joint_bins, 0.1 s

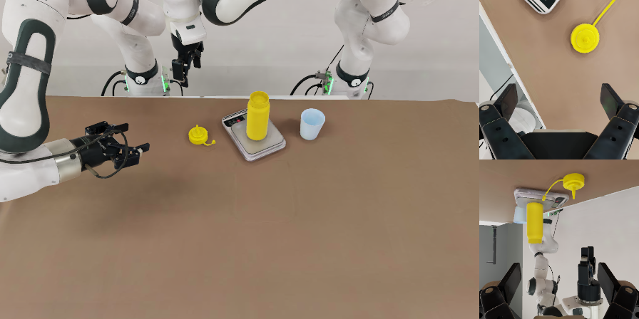R joints -13 33 5 -80 41 58 42, 504 -295 218, -65 67 -35, -72 -70 0, 88. L joints -39 19 -38 -91 14 106 -145, 260 -182 204, 0 1 -100, 94 -35 -1, 88. Camera 1063 -51 882, -59 1 -81, 1 100 1

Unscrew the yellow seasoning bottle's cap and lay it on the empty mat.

128 128 128 128 128 129 128 255 128 128 128 127 128 128 128 255
